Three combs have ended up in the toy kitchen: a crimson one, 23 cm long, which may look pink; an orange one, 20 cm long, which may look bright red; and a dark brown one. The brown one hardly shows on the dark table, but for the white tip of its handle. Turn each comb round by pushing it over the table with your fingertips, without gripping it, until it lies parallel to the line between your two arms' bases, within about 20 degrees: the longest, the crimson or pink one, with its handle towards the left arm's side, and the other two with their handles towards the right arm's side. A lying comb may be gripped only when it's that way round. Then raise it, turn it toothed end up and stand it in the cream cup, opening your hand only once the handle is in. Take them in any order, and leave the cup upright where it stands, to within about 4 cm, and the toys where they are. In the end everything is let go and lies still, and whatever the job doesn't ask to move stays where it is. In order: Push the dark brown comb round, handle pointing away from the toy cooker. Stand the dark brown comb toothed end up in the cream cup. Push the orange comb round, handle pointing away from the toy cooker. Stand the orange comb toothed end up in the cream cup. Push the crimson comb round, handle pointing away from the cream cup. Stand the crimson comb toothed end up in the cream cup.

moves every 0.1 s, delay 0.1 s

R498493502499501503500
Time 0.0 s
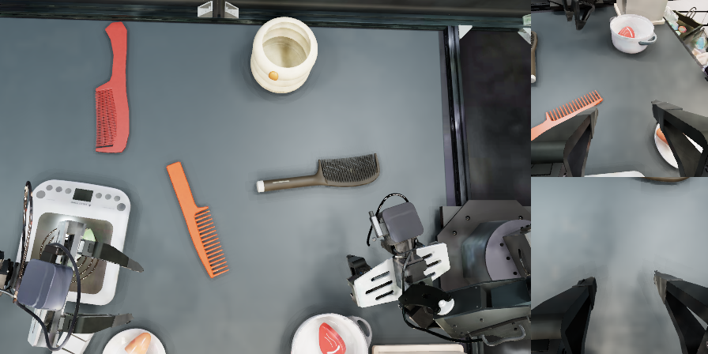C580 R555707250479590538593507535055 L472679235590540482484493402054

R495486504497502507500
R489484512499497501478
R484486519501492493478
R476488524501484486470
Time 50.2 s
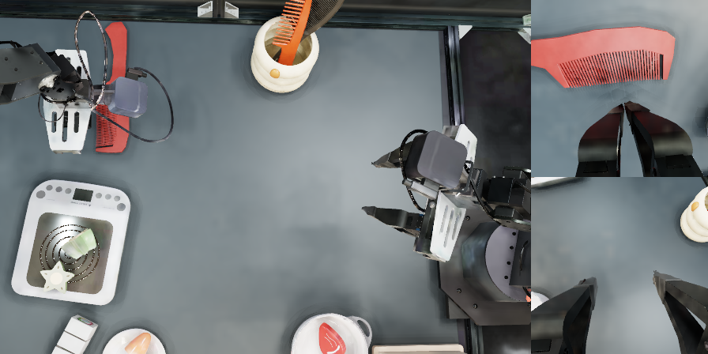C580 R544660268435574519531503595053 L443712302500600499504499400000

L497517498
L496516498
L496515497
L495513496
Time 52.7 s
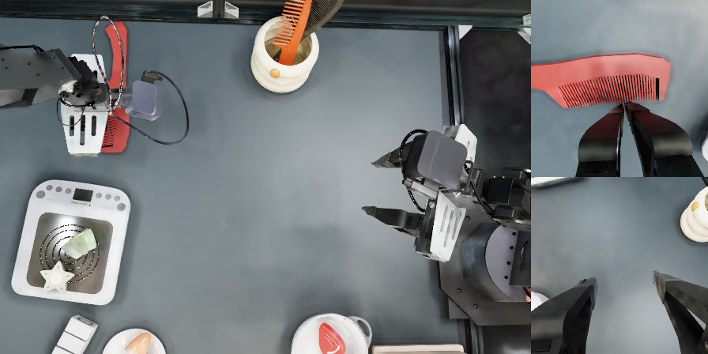C580 R544660268435574519531503595053 L450713301500600498505498400000

L527503497
L527504497
L528503499
L528502500
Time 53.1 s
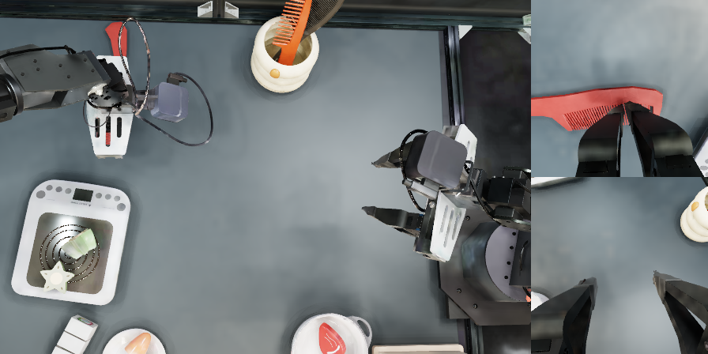C580 R544660268435574519531503595053 L459713301499600498505498400000

L527503502
L527502503
L525502503
L524502504
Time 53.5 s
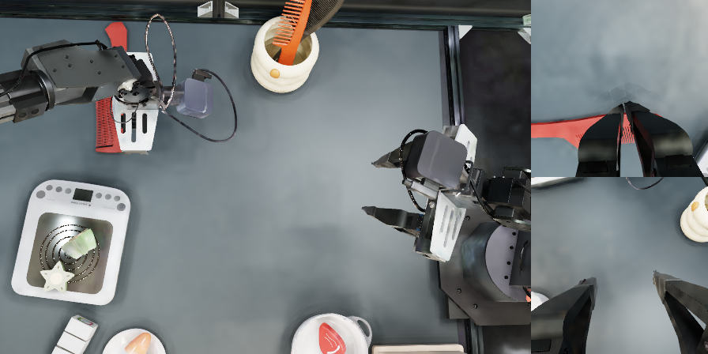C580 R544660268435574519531503595053 L467713303499600498505498400000

L517501501
L510499499
L505492498
L501487497
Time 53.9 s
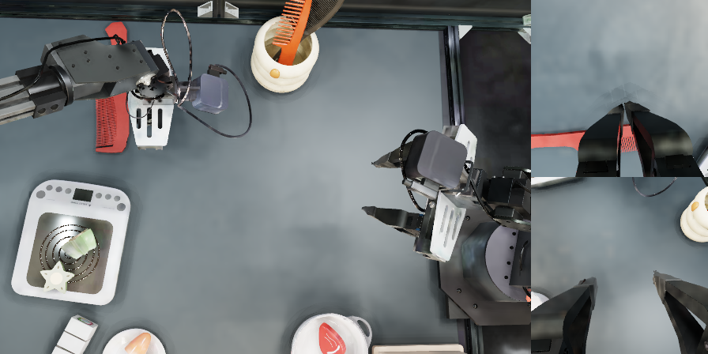C580 R544660268435574519531503595053 L471712304499600498505498400000

L500480505502506498500
L501472514503510496500
L501472528504525496500
L498477540503536497500
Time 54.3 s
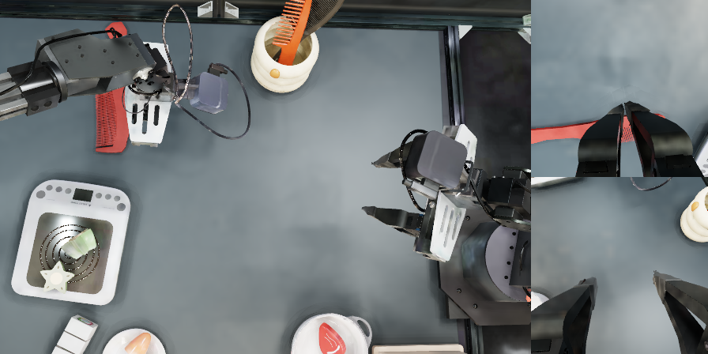C580 R544660268435574519531503595053 L470706306500600499489499401000

L495483546503545499500
L494489547502548501500
L494496545501550502500
L495498545501550502500
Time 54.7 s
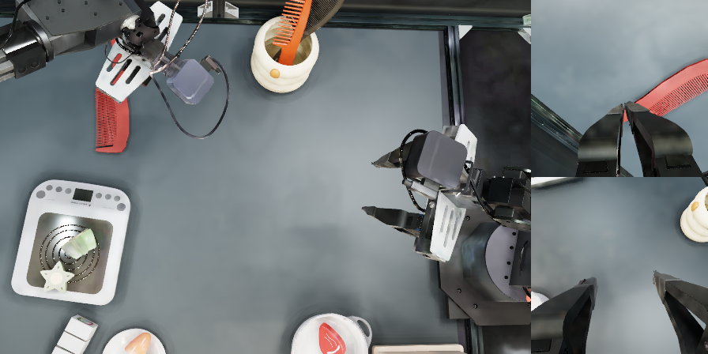C580 R544660268435574519531503595053 L468701320501600501441502420000

L494500544500549502500
L495502542500548502500
L496506536500542502500
L496509531499536502500
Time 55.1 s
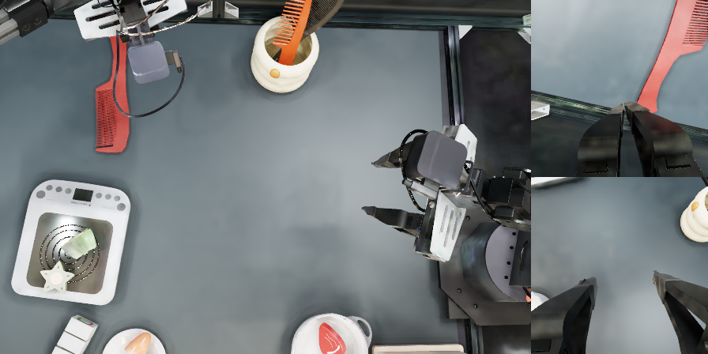C580 R544660268435574519531503595053 L465700337501600501403501477000

L498513520498522502500
L498515512498511502500
L500512505498504502500
L501506501
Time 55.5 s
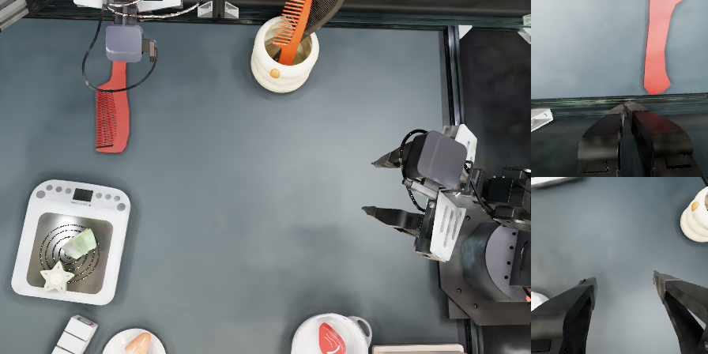C580 R544660268435574519531503595053 L464704343499600499400499496000

L500504500
L500502500
L500503500
L500502499
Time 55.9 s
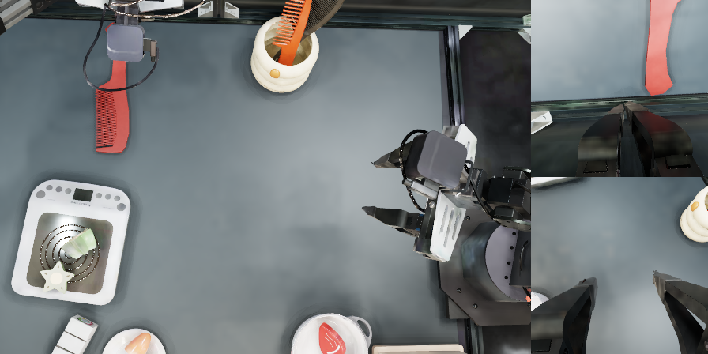C580 R544660268435574519531503595053 L464705343499600499400499496000

hold
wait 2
L499503496
L498509491
L496514484
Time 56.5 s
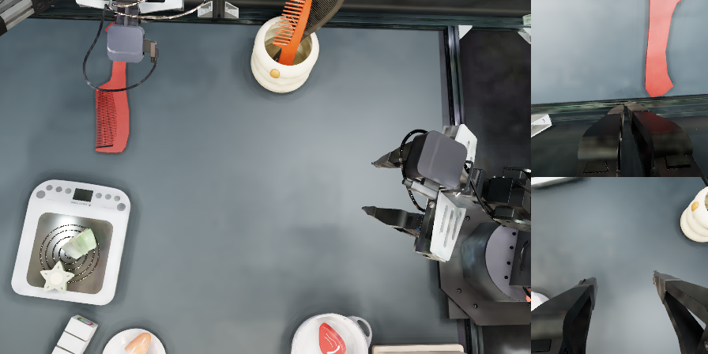C580 R544660268435574519531503595053 L463707343498600498400498497000

L495514480
L498511485
L502510491
L502507495
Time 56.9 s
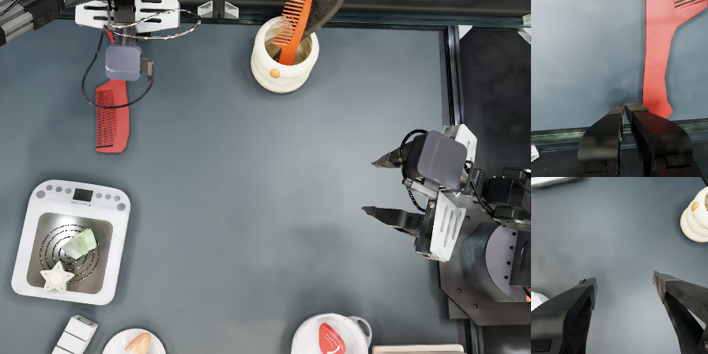C580 R544660268435574519531503595053 L462713339498600498400498497000

L502506496
L501507496
L500509495
L500508495
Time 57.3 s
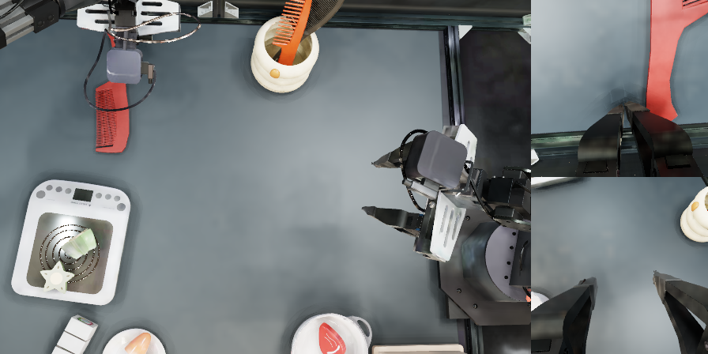C580 R544660268435574519531503595053 L462715339499600499400499497000

L500506494
L500505495
L500505494
L500505495
L500505494
L500504495
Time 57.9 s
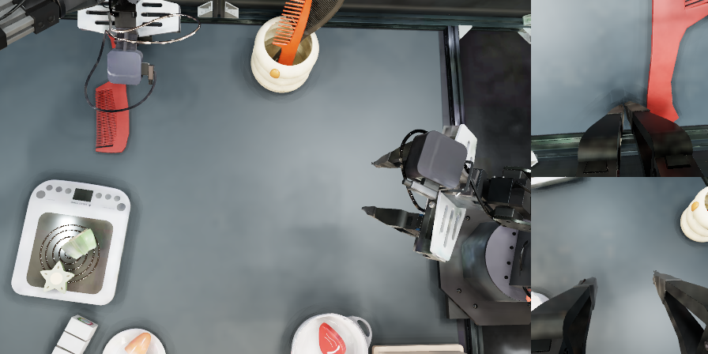C580 R544660268435574519531503595053 L462715339499600500400499497000

L500504496
L500504495
L500504496
L500504495
L500504495
L500503495
L500503496
L500504495
L500504495
L501503496
L498501496
L495498496
L484499497
L474499499
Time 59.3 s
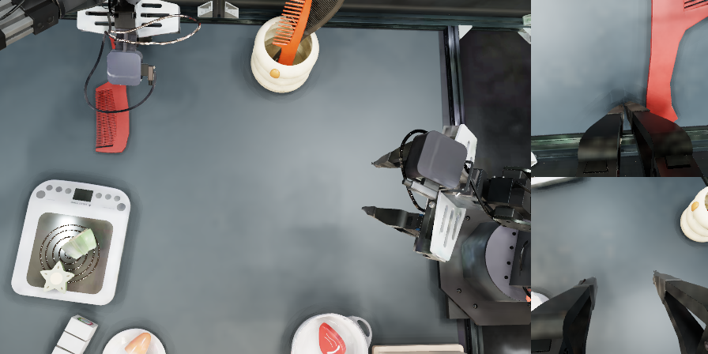C580 R544660268435574519531503595053 L461715338499600499400499497000

L466500501
L459500504
L455501503
L455501501
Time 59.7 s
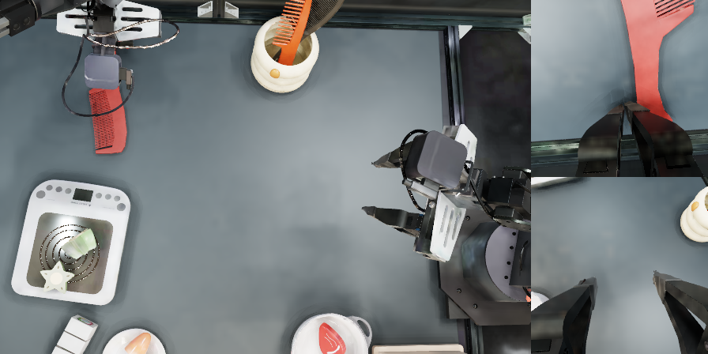C580 R544660268435574519531503595053 L452715337499600499400499498000

L456501499
L457502495
L458503492
L459503489
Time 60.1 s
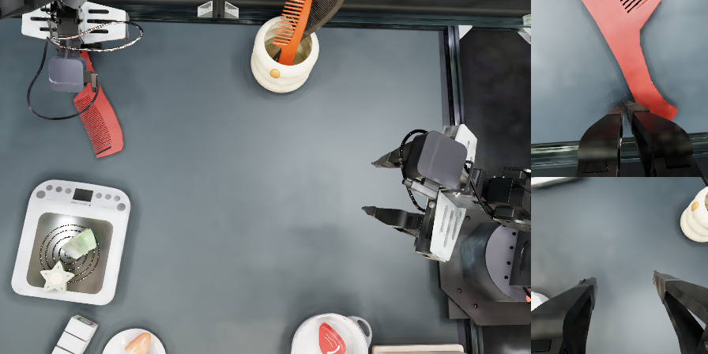C580 R544660268435574519531503595053 L440715335500600499400500498000

L460503487
L460504485
L500500500500500500500
L500500500
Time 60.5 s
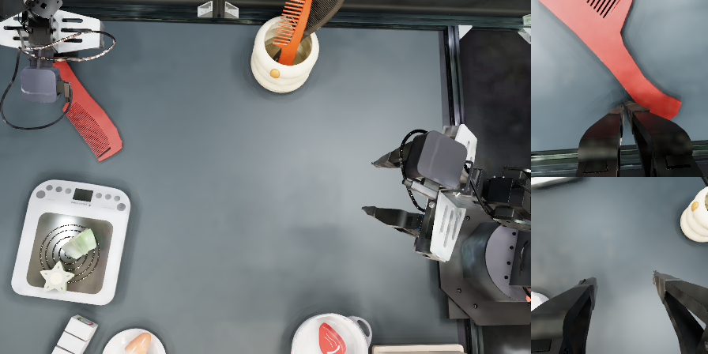C580 R544660268435574519531503595053 L432715331500600500400500498000

L503500502
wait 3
L496500500
L492499500499499501500
L485499498
L477500496
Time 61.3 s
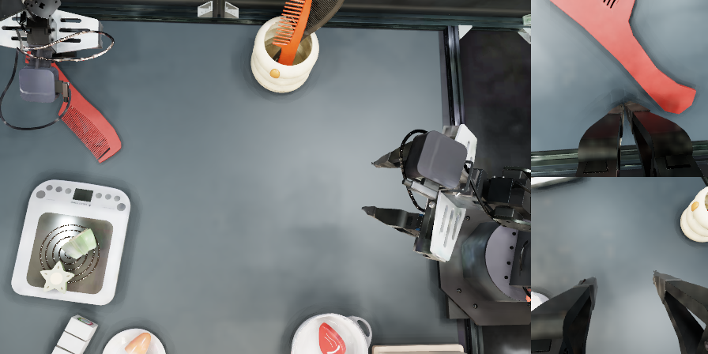C580 R544660268435574519531503595053 L432715331499600499400499497000

L473499492
L472500489
L474499487
L475500485
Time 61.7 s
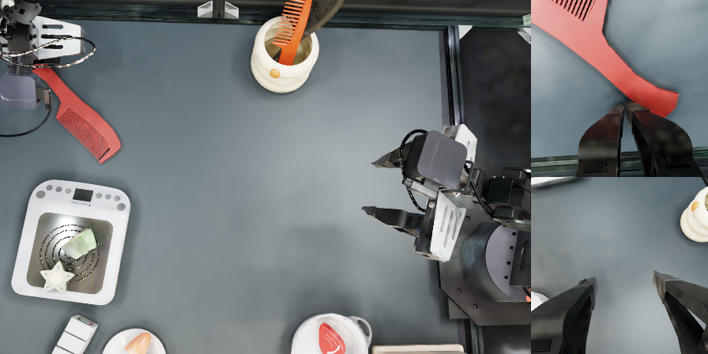C580 R544660268435574519531503595053 L425715327499600499400499497000

L477500484
L478501484
L482501487
L485501490
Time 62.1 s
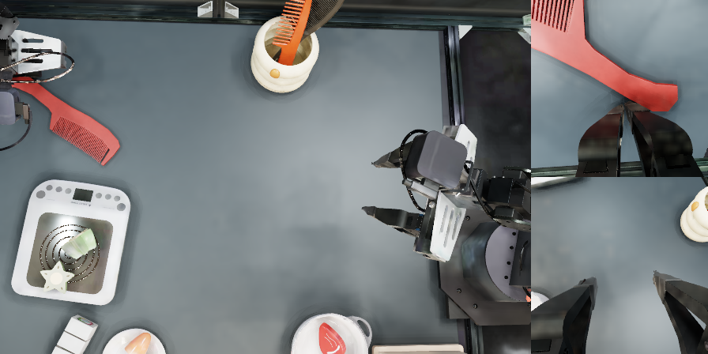C580 R544660268435574519531503595053 L419715322499600499400499497000

L490501494
L493500497
L495500499
L495501499
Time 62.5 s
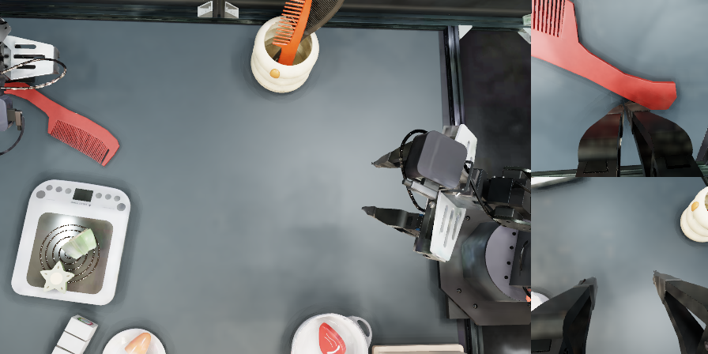C580 R544660268435574519531503595053 L417715321499600499400499497000

L495501499
L495501499
L496501500
L498501500
hold
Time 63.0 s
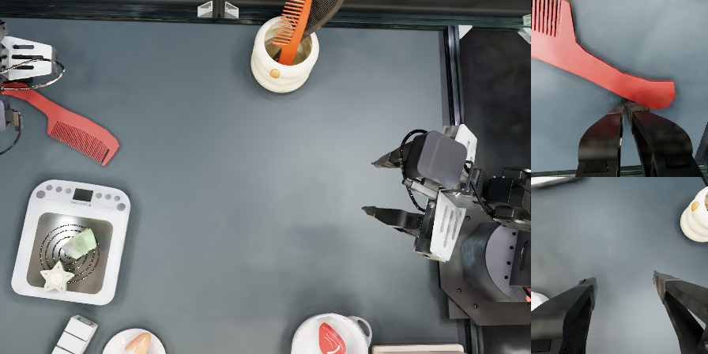C580 R544660268435574519531503595053 L417715321499600499400499497000

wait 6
L495500496
L492500492
L488500485
L487501480
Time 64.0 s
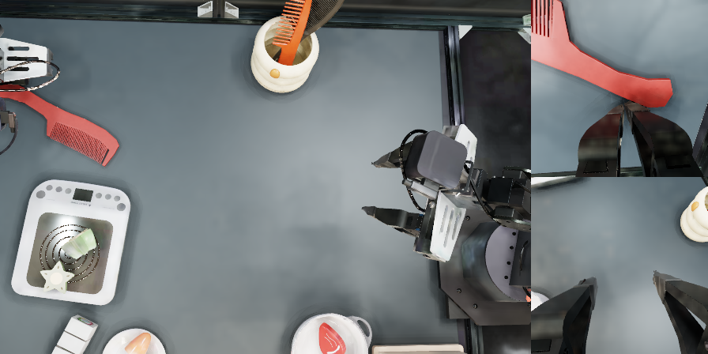C580 R544660268435574519531503595053 L414715319499600499400499496000

L487500476
L488501474
L489501472
L491501472
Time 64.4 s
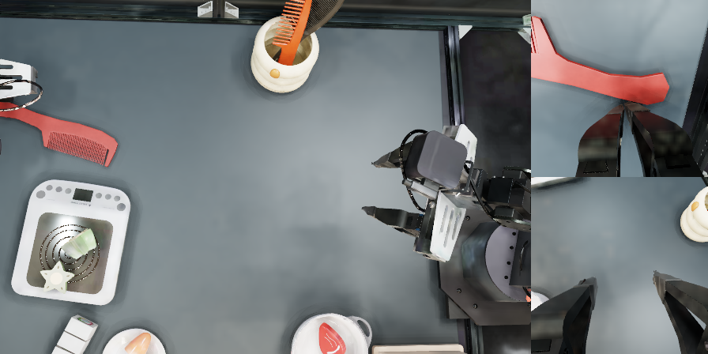C580 R544660268435574519531503595053 L409715312499600499400499496000

L494501476
L497501481
L500496489
L503491496
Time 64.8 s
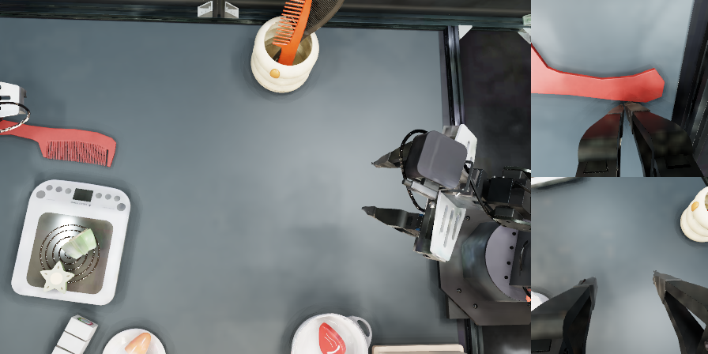C580 R544660268435574519531503595053 L406715304499600499400499496000

L506484502502501499514
L509478507505501497506
L518471518509496495520
L527466528511491494516
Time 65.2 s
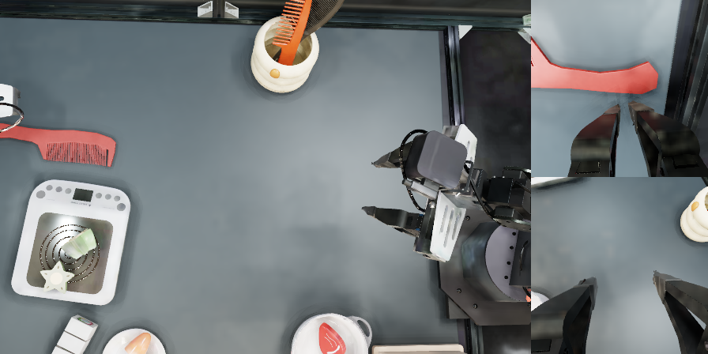C580 R544660268435574519531503595053 L406711305499600501400499495009

L536464531510476494534
L541465531508464494524
L539471521505456495516
L535479511502454496500
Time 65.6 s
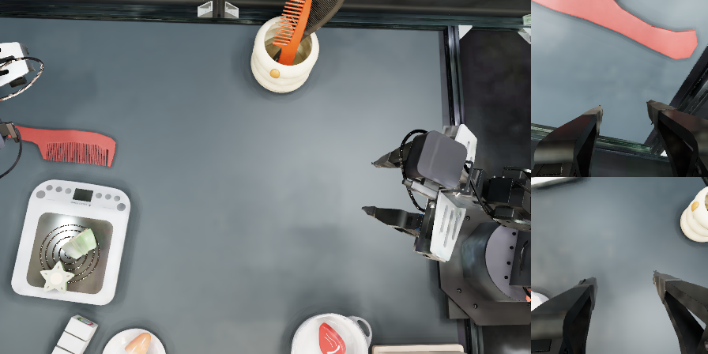C580 R544660268435574519531503595053 L417699315501599512412507453046

L527488498500453497500
L523493489500454498500
L516499477500456502500
L511505468499457504500
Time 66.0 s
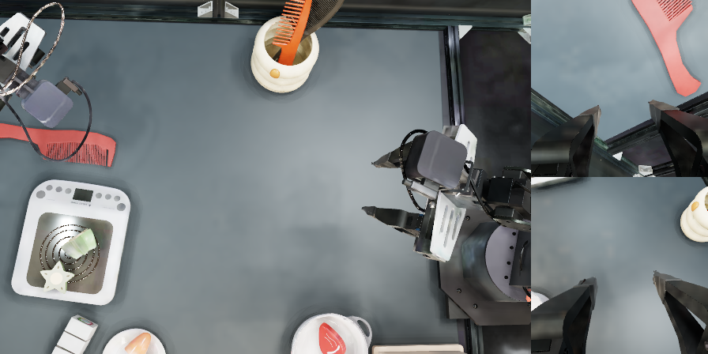C580 R544660268435574519531503595053 L423697311493599510457506410048

L505512463498467507500
L500519461497477509500
L500519471497489508500
L501517481496498506500
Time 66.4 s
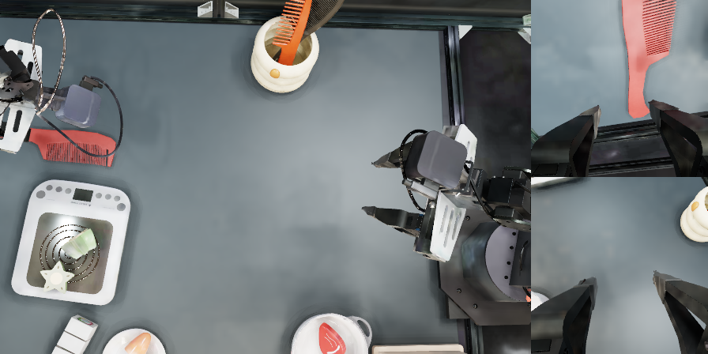C580 R544660268435574519531503595053 L422702299481598502490500400048

L503510491498501503500
L504505496
L506501497
L507500498
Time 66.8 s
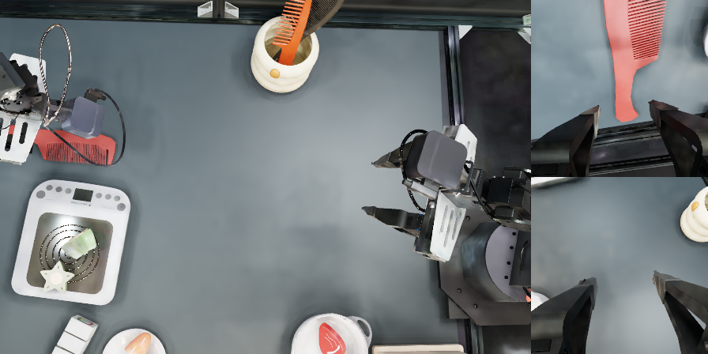C580 R544660268435574519531503595053 L421705297478597500491498400048

L507500498
L507501498
L506500499
L504500500
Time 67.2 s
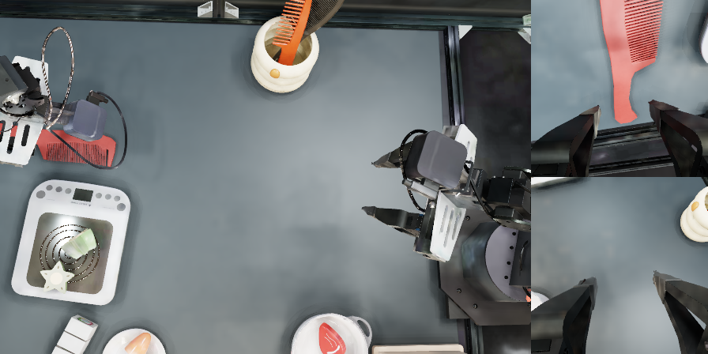C580 R544660268435574519531503595053 L422705297478598501490498401048

hold
L502500501
L502499501
L501499501
L501499501
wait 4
L499506500
L497513500
